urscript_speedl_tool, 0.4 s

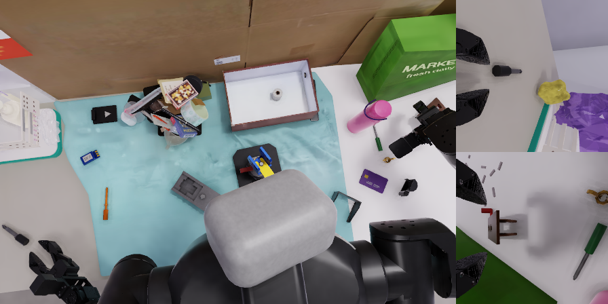R 632 1016 269, 43 85 31, -59 0 81, 71. L -605 1088 -135, -79 36 50, 55 2 84, 36. Camera 1116, 0 99 16, 100 0 0

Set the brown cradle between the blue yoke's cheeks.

speedl(in_tool([0.000, 0.000, 0.000, 0.00, 0.00, 0.01]), a=5) # right
rq_move(55) # right
speedl(in_tool([0.001, -0.003, 0.003, 0.01, 0.00, 0.01]), a=5) # left
rq_move(152) # left
